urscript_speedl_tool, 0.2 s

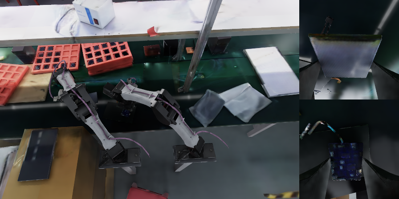R -147 899 441, 10 94 32, 95 2 -33, 52. L -399 886 504, 1 100 -1, -27 1 96, 82. Camera 943, -1 87 49, 100 1 0

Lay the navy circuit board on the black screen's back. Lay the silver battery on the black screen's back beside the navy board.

speedl(in_tool([-0.010, 0.001, 0.028, -0.02, 0.00, 0.09]), a=5) # right
rq_move(132) # right
speedl(in_tool([0.000, 0.000, 0.000, 0.00, 0.00, 0.00]), a=5) # left
rq_move(48) # left
